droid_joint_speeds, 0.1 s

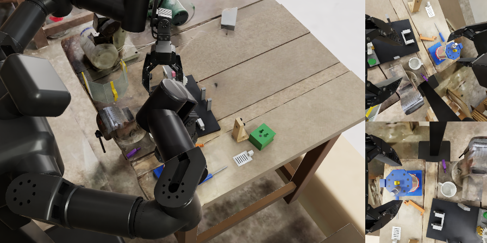R joints -112 -42 102 -126 -50 74 52, 370 -134 145, -4 3 -100, 100 6 -4, 88. L joints -98 42 -92 -98 29 26 -81, 436 76 186, -24 -33 -91, -87 48 5, 84. Camera 103 -640 1211, 27 47 -84, 87 -49 0

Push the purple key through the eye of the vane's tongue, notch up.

[-0.24, 0.00, 0.00, -0.02, 0.01, -0.02, 0.22, 0.14, 0.00, 0.00, 0.00, 0.00, 0.00, 0.00, 0.00, 0.18]
